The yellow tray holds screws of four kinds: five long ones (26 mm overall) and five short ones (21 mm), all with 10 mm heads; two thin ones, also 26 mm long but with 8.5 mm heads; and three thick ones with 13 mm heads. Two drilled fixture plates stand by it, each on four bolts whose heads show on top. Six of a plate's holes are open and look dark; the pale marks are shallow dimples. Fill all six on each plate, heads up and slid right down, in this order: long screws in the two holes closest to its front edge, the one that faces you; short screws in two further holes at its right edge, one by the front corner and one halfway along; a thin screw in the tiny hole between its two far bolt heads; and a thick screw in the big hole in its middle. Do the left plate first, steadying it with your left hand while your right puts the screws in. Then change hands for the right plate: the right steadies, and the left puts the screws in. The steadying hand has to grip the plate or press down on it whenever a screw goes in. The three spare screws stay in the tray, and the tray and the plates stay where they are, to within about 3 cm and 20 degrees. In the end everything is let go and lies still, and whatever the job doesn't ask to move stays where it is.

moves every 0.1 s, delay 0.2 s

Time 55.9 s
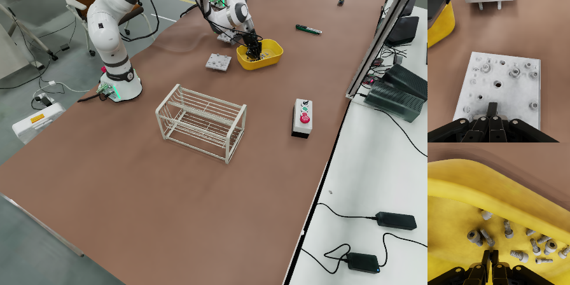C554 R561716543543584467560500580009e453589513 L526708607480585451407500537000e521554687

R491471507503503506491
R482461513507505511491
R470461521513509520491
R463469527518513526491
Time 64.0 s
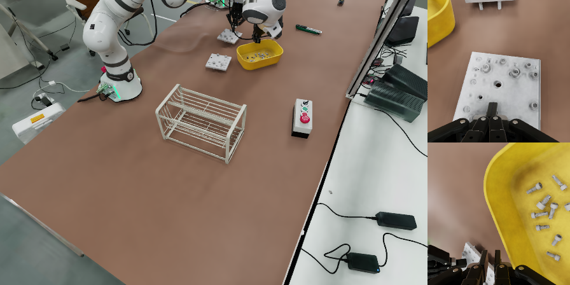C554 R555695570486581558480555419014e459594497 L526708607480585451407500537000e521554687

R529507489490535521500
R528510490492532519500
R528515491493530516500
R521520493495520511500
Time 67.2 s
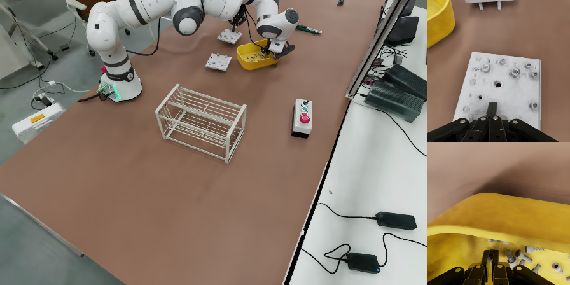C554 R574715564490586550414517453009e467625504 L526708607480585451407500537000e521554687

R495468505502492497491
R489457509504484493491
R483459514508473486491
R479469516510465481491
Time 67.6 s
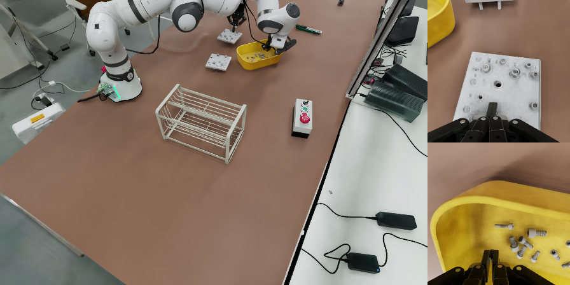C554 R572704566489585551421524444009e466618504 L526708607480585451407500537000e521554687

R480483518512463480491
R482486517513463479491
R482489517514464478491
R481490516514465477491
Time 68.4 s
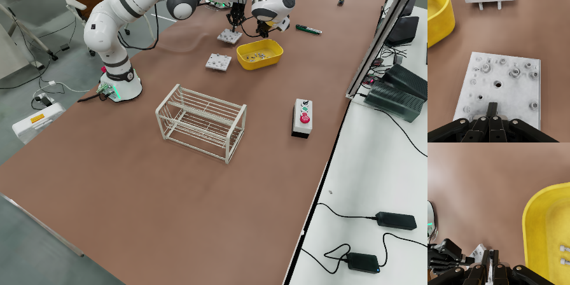C554 R556690582480573565537567436009e463604498 L526708607480585451407500537000e521554687

R482501517516469473491
R482502517517470473491
R482506518517471472491
R482507518518471471491
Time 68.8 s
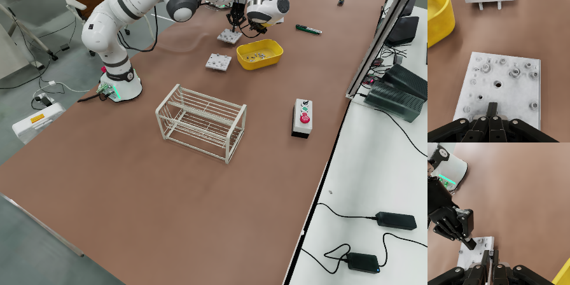C554 R548691589475566571584552482009e464603494 L526708607480585451407500537000e521554687

R483511518517475472491
R484513516516478475491
R486517513512484482491
R490518510508490488491
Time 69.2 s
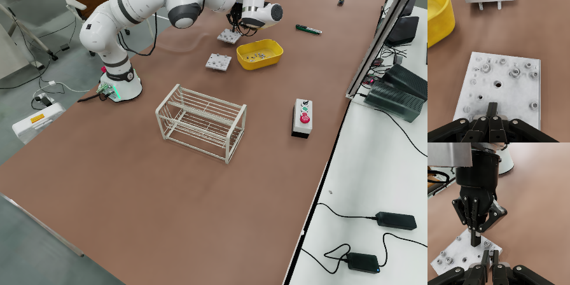C554 R541695597472558576596511527009e465607491 L526708607480585451407500537000e521554687

R496514505504495494491
R498507502
hold
hold
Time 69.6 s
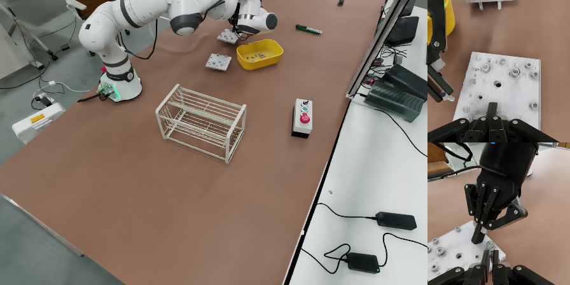C554 R538701600470555578593499536009e467611489 L526708607480585451407500537000e521554687

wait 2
R503496498498503502491
R505491496497505505491
R508488492491514513491
R510488488486521521491
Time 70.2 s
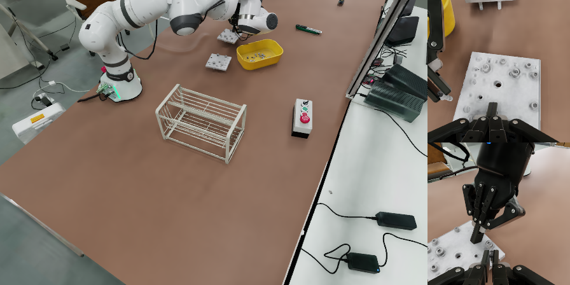C554 R539700599471556578595503532009e466609490 L526708607480585451407500537000e521554687

R512491487483527525491
R513492488483531527491
R514495487484533527491
R513495486485534526491
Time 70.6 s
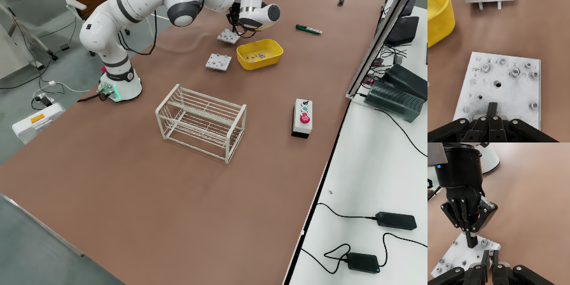C554 R545695594479564574590542489009e463602492 L526708607480585451407500537000e521554687

R514495486486535526491
R513496487487536525491
R513497487488537524491
R513498487489538524491
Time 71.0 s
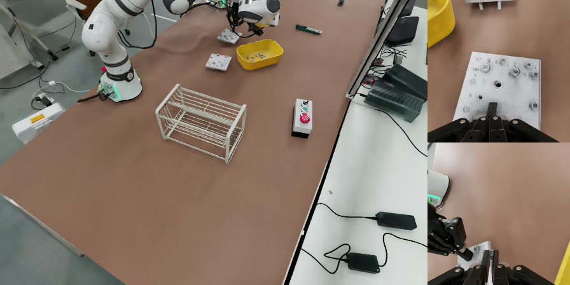C554 R551693588489573568548564440009e460595497 L526708607480585451407500537000e521554687

R513498486491539523491
R514499486492540522491
R513501486494541520491
R513500487495541520491
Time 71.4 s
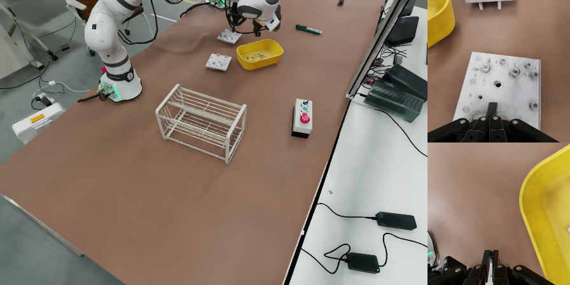C554 R557692582500580561481559422009e456590502 L526708607480585451407500537000e521554687

R513502486497541519491
R515502485497542518491
R515505485499543517491
R513505486500543516491
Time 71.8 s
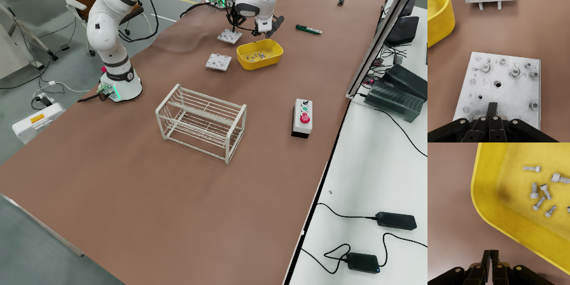C554 R563693577511584553423541451009e454588507 L526708607480585451407500537000e521554687

R514509485503543515491
R515511484503544514491
R515520485504541512491
R515527487504537510491
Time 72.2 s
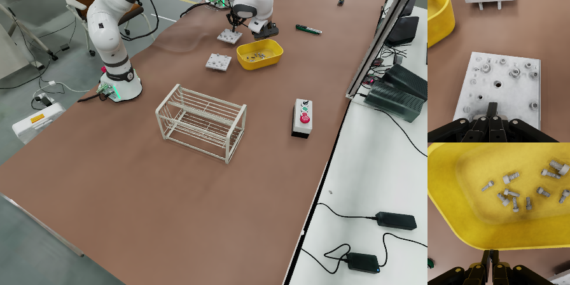C554 R569697571523587545403519512009e452589513 L526708607480585451407500537000e521554687

R511530490504522505491
R509528493502509502491
R505516497501503501491
R504507499
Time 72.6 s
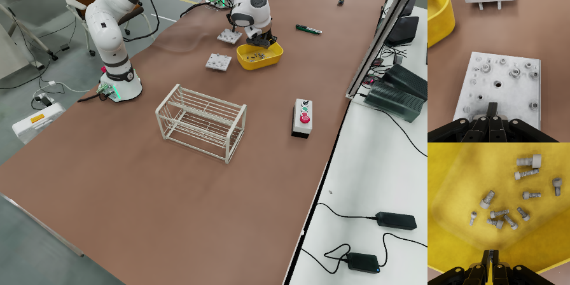C554 R573710567529587539412508546009e454595517 L526708607480585451407500537000e521554687

R501504501
R501507499
R502508499
R502505500
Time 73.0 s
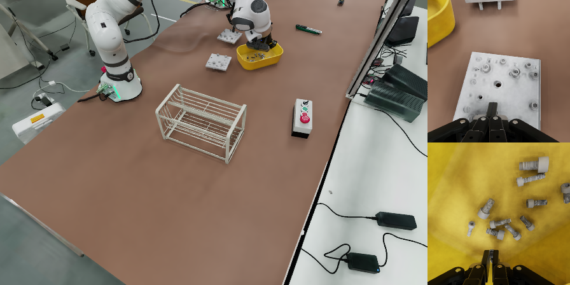C554 R573713567528588539412508546009e455598518 L526708607480585451407500537000e521554687

R502501500
R501500499
R501500499501501499514
R501500499501501499505
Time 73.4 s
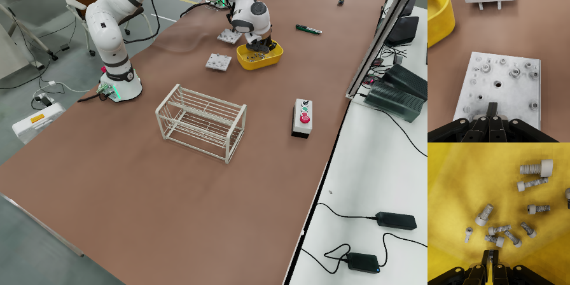C554 R573715567528588539412508546009e456599518 L526708607480585451407500537000e521554687

R501500499500501499505
R501499499
R500495499
R500492499
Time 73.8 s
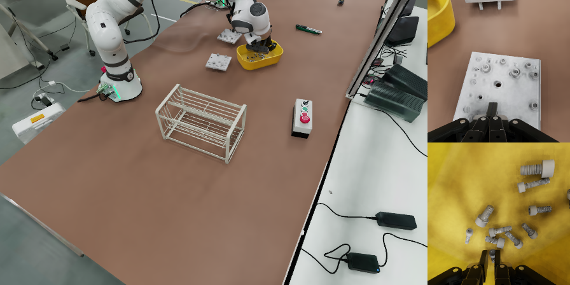C554 R574715567530587539412509547014e456599518 L526708607480585451407500537000e521554687

R500489499
R499489500
R499491495500502501500
R499494490500505500500
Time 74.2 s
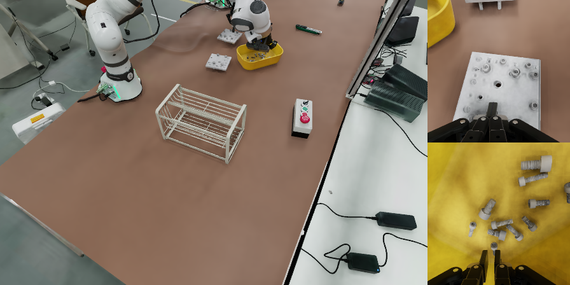C554 R574711567530587539412509547014e455597517 L526708607480585451407500537000e521554687

R500494481501514499500
R500492478502522498500
R498492481502520497500
R499493485502517497500
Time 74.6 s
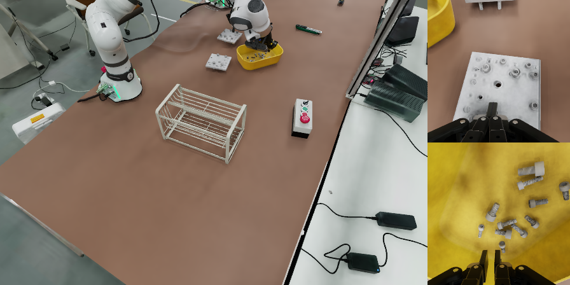C554 R575708560538586535423508564014e453594517 L526708607480585451407500537000e521554687

R500497488502510498500
R500499493501504499500
R500499498
hold
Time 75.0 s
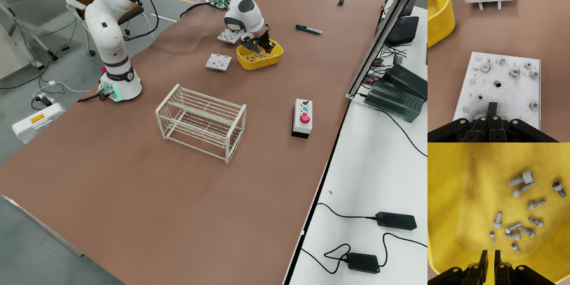C554 R574707555546584530435508575014e451591518 L526708607480585451407500537000e521554687

hold
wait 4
R500506500498500502500
R501512499496499504500
R502515500496499504500
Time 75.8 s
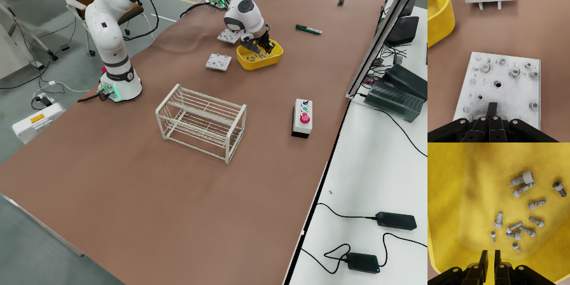C554 R574707555545584530435508575014e451591519 L526708607480585451407500537000e521554687

R503513500497499503500
R502511499
R502509499
R502508500
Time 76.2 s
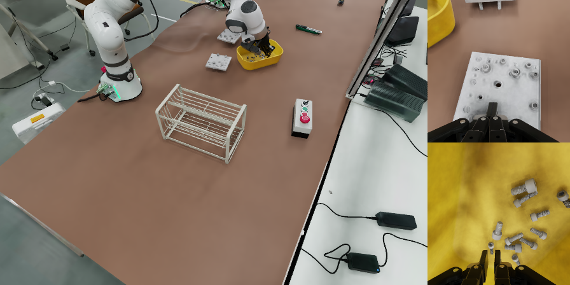C554 R574713555541587527433509574014e452595521 L526708607480585451407500537000e521554687

R502507500
R503504500
R502502500
hold
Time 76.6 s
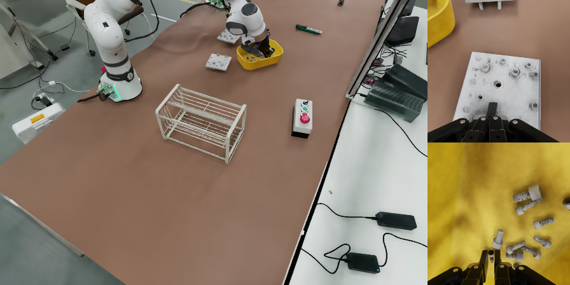C554 R574715555541587526433509574014e453596521 L526708607480585451407500537000e521554687

hold
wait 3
R501501501500500500486
R501501501500500500486
R500500500500500500489
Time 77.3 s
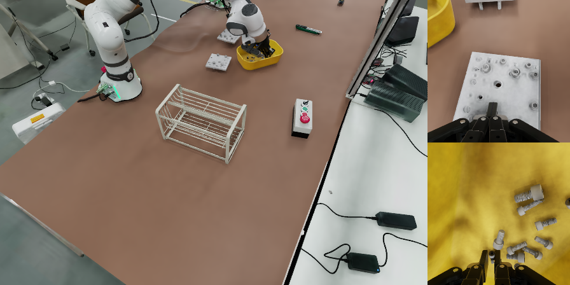C554 R575715555541587526433509574011e453597521 L526708607480585451407500537000e521554687

R500500500500500500493
R499493500500500500493
R498486501500499500493
R493472507496486499493
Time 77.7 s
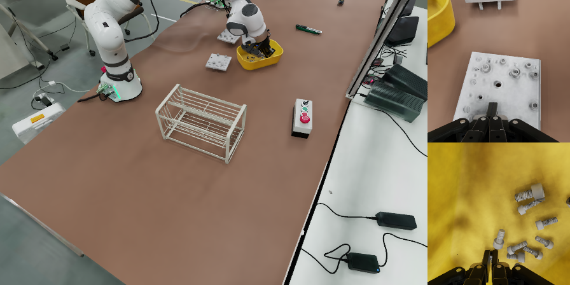C554 R575715555541587527433509574008e452595521 L526708607480585451407500537000e521554687

R488465512492474498493
R485469514492464496493
R484478514491457493493
R485487514493456492493
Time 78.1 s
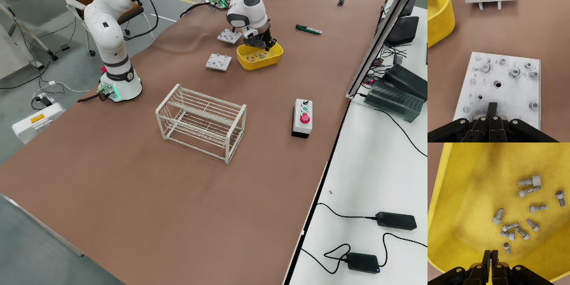C554 R571702561535588532412518544008e450589518 L526708607480585451407500537000e521554687

R486488516493456491493
R486489518495456489493
R487491516497456488493
R486493515499456487493
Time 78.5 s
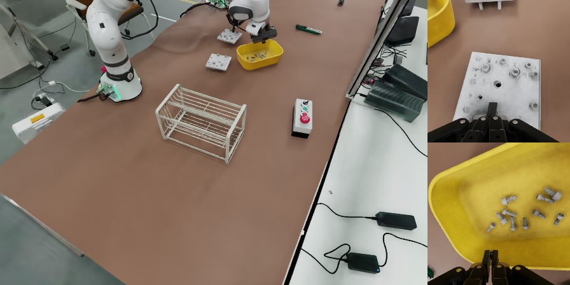C554 R565697568522588542409534478008e450585511 L526708607480585451407500537000e521554687

R487493515500457487493
R487495516501458485493
R487497517502458484493
R487498516505458482493
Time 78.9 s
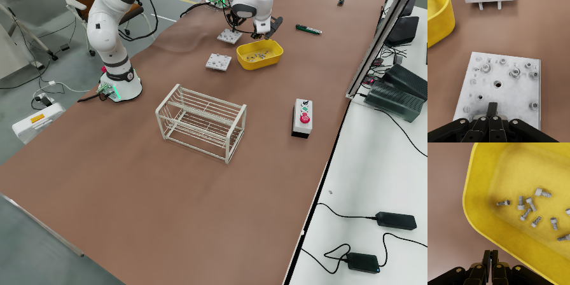C554 R559694574509585552451549428008e453585504 L526708607480585451407500537000e521554687

R487497516506459482493
R487499515508460481493
R487499517508460480493
R487500517510462478493
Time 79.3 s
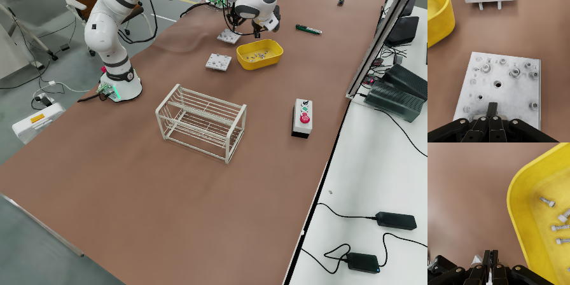C554 R553692581497579561518560422008e456589499 L526708607480585451407500537000e521554687

R487501516511463478493
R486502516513463477493
R487502516514464476493
R487504516516466475493
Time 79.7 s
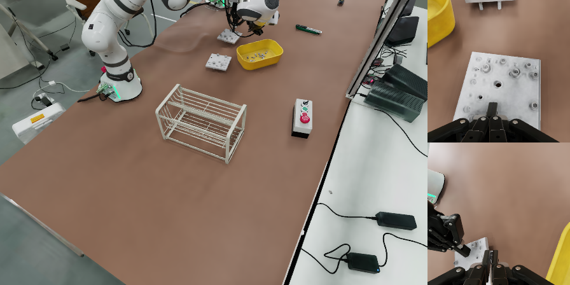C554 R547692588485571569574554460008e460595494 L526708607480585451407500537000e521554687

R485505517517467475493
R486508517517470476493
R488510516516473477493
R489513513512481483493
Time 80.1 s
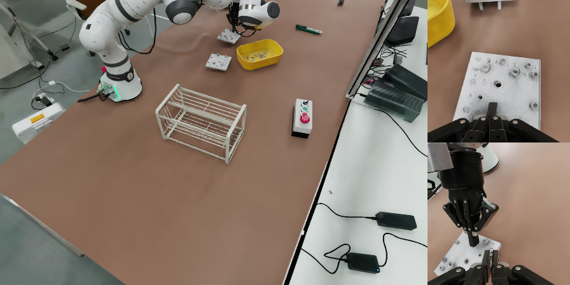C554 R542694596475561576596522514008e464603490 L526708607480585451407500537000e521554687

R491515511509487488493
R494513506504493494493
R498509502
R500503500
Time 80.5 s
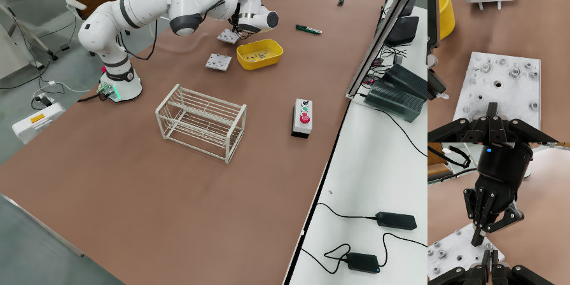C554 R538700600470555578593500536008e467611488 L526708607480585451407500537000e521554687

hold
R498502500
R499502500
R499502499
hold
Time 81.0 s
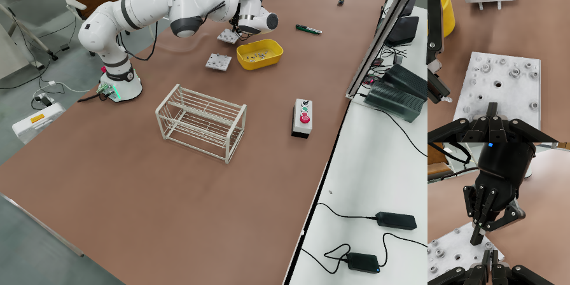C554 R538700600470555578593500536008e467613489 L526708607480585451407500537000e521554687

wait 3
R493502501 L500502501
R487503502 L500503502
R482504502 L500503503
R482502502 L500504504
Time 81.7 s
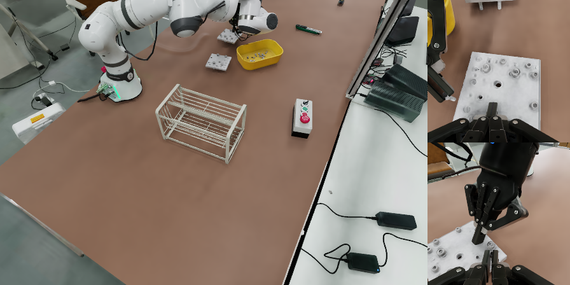C554 R536702601469556577593501537008e467612488 L526708607480585451407500537000e521554687

R485502501 L500505505
R489503501 L500506506
R495503499 L500506506
R499503498 L500506506
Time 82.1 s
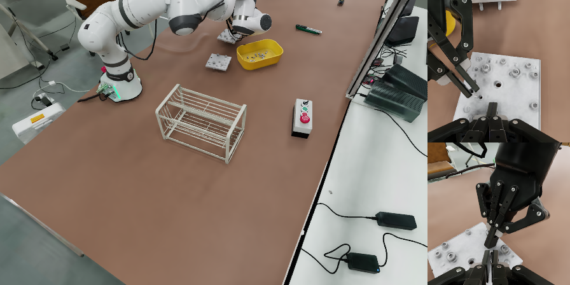C554 R530703601469556577593501537008e466609486 L526708607480584450407500537000e521554687

R499501499 L500506506
R496501501 L500506506
R498500501 L500506506
R502500499 L500506506
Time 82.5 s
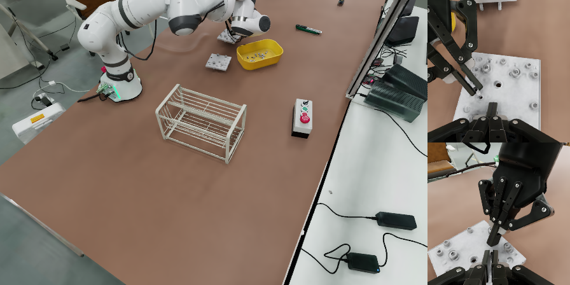C554 R529705601469556577593501537008e466609486 L526708607480584450407500537000e521554687

R501500499 L500506506
R498500502 L500506506
R499500502 L500506506
R502500500 L500506506
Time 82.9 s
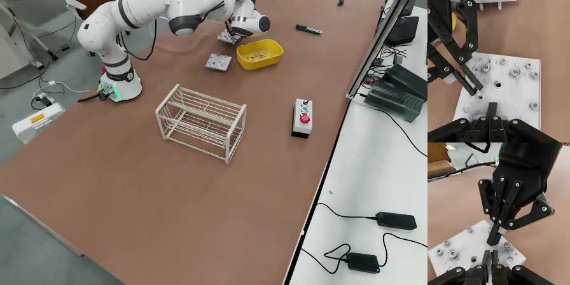C554 R529705601469556577593501536008e466609486 L526708607480584450407500537000e521554687

R501500500 L500506506
R498500502 L500506506
R499500501 L500506506
R502501499 L500506506
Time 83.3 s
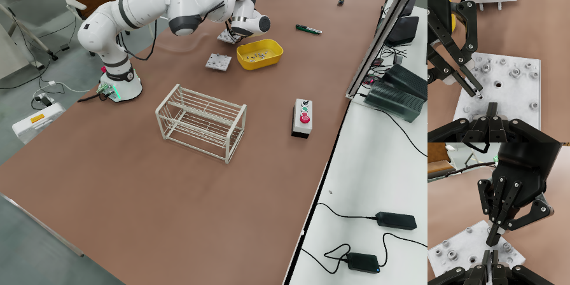C554 R529705601469556577593501536008e466609486 L526708607480584450407500537000e521554687

R501501499 L500506506
R497501502 L500506506
R499501501 L500506506
R502501499 L500506506
